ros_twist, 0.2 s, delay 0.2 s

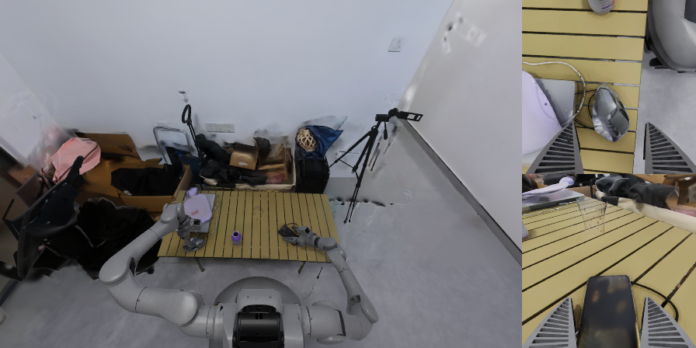R 557 -206 23, 53 59 -61, 74 -67 0, 99. L 468 403 142, 7 0 -100, -100 -5 -7, 96. Camera -103 10 1340, 67 -2 -74, 0 -100 2

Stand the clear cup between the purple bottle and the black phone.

right_twist: {linear: {x: -0.047, y: -0.059, z: 0.154}, angular: {x: 0.01, y: -0.01, z: -0.01}}
right_gripper: {position: 0.100}
left_twist: {linear: {x: 0.000, y: 0.000, z: 0.000}, angular: {x: 0.00, y: 0.00, z: 0.00}}
left_gripper: {position: 0.098}
